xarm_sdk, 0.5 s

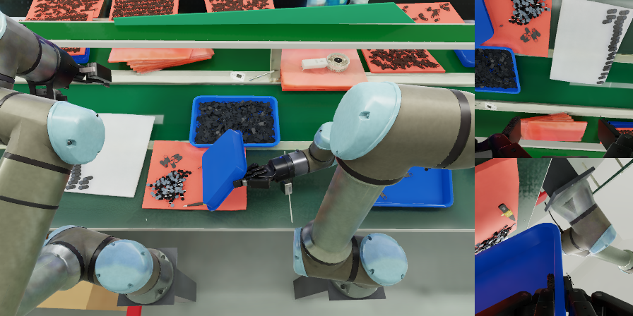R 241 34 138, -29 96 -1, -76 -23 60, 12. L 367 371 436, 49 0 -87, -2 100 -2, 87. Camera -109 39 943, 47 -1 -88, -3 -100 0
right.set_servo_cartesian([241.0, 33.8, 137.7, 90.7, 52.8, -162.5])
right.set_gripper_position(118)
left.set_servo_cartesian([367.2, 371.3, 436.4, -179.0, 29.4, -178.1])
left.set_gripper_position(845)

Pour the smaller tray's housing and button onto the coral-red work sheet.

right.set_servo_cartesian([240.7, 32.7, 133.3, 87.0, 53.9, -165.5])
right.set_gripper_position(0)
